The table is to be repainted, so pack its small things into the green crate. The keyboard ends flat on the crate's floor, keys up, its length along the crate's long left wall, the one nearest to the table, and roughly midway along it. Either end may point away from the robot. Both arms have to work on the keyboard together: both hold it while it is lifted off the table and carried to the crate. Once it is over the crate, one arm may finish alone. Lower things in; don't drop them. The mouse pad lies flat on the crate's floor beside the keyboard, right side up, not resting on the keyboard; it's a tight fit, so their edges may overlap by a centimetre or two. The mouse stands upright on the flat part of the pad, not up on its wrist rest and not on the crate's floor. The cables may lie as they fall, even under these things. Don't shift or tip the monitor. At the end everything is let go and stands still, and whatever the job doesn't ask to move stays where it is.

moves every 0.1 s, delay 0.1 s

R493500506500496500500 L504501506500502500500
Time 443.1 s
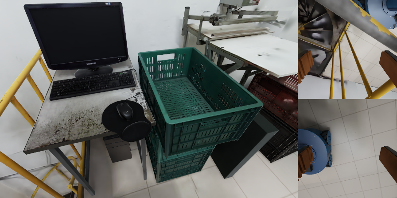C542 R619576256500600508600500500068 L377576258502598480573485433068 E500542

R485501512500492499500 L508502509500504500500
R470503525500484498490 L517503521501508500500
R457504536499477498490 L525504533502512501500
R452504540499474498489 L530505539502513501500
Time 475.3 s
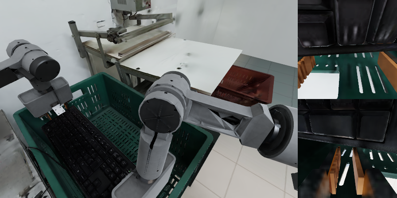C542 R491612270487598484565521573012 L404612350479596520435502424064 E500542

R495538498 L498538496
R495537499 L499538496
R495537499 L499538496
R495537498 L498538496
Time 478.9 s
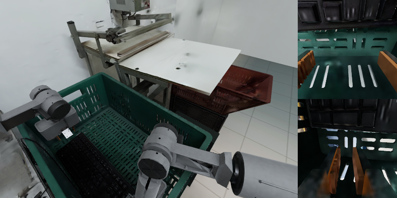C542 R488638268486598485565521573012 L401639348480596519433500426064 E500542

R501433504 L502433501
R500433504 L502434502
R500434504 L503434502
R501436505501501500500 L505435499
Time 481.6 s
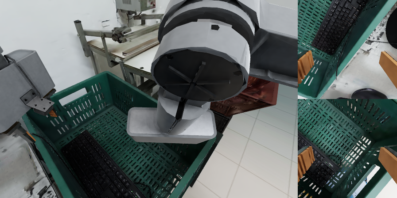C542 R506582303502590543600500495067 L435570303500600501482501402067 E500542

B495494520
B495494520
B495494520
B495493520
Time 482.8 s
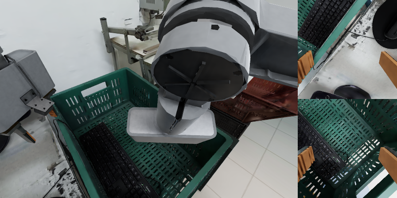C542 R506582303502590543600500495067 L435570303500600501482501402067 E500542

B495493520
B495493520
B495493520
B495494520
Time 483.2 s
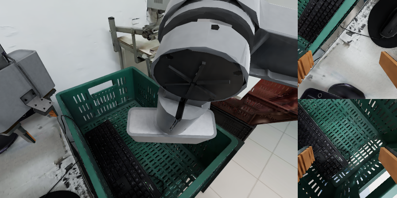C542 R506582303502590543600500495067 L435570303500600501482501402067 E500542

B495494520
B495494520
B495493520
B495493520
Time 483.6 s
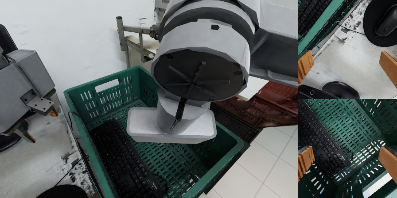C542 R506582303502590543600500495067 L435570303500600501482501402067 E500542

B495493520
B495493520
B494494520
B494494520
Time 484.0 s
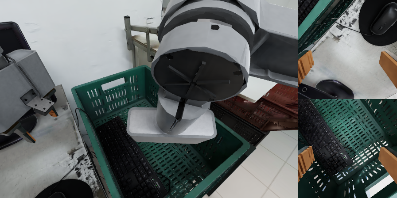C542 R506582303502590543600500495067 L435570303500600501482501402067 E500542

B494494520
B495493520
B495493520
B495493520
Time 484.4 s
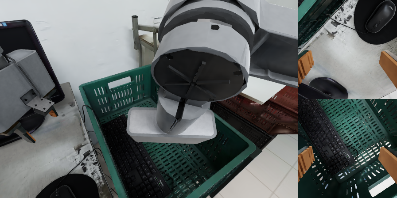C542 R506582303502590543600500495067 L435570303500600501482501402067 E500542

B495494520
B495494520
B495494520
B494493520
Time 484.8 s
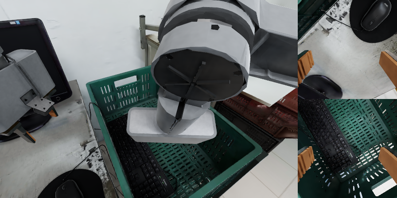C542 R506582303502590543600500495067 L435570303500600501482501402067 E500542

B494493520
B494493520
B495493520
B495494520
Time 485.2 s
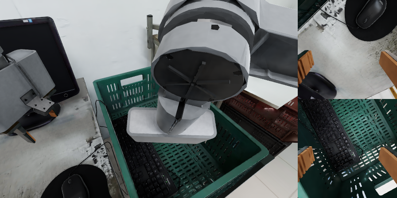C542 R506582303502590543600500495067 L435570303500600501482501402067 E500542

B495494520
B495494520
B494494520
B494495520
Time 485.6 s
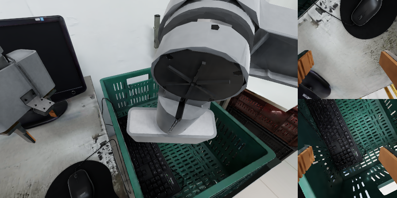C542 R506582303502590543600500495067 L435570303500600501482501402067 E500542

B493497520
B492498520
B492499520
B492499520
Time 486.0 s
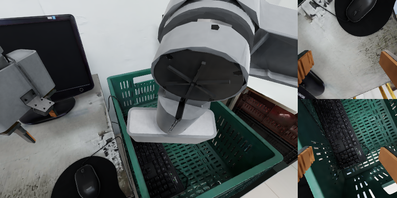C542 R506582303502590543600500495067 L435570303500600501482501402067 E500542

B492499520
B492500520
B492500520
B492500520
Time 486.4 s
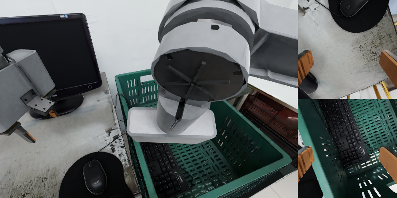C542 R506582303502590543600500495067 L435570303500600501482501402067 E500542

B492500520
B492500520
B492501520
B492501520
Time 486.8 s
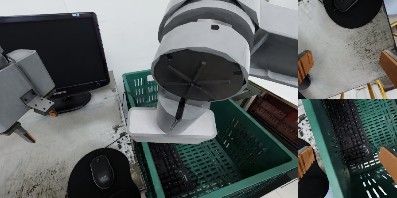C542 R506582303502590543600500495067 L435570303500600501482501402067 E500542

B492501520
B492500520
B492500520
B492500520
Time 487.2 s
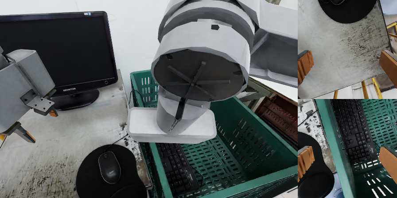C542 R506582303502590543600500495067 L435570303500600501482501402067 E500542

B492500520
B492501520
B492501520
B492500520
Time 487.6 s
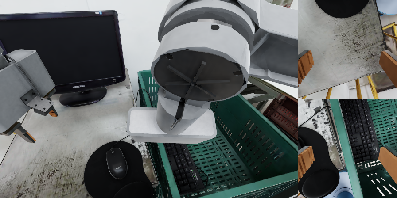C542 R506582303502590543600500495067 L435570303500600501482501402067 E500542

B492500520
B491500520
B491500520
B491500520
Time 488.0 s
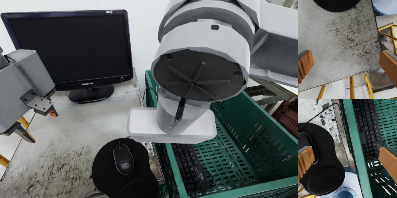C542 R506582303502590543600500495067 L435570303500600501482501402067 E500542

B492500520
B492500520
B492500520
B492499520
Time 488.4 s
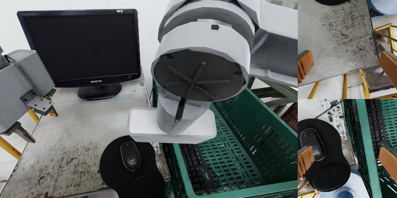C542 R506582303502590543600500495067 L435570303500600501482501402067 E500542

B492499520
B492499520
B492500520
B492500520
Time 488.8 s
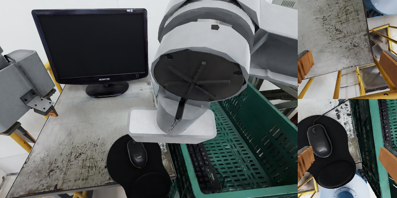C542 R506582303502590543600500495067 L435570303500600501482501402067 E500542

B492500520
B492499520
B492499520
B491499520
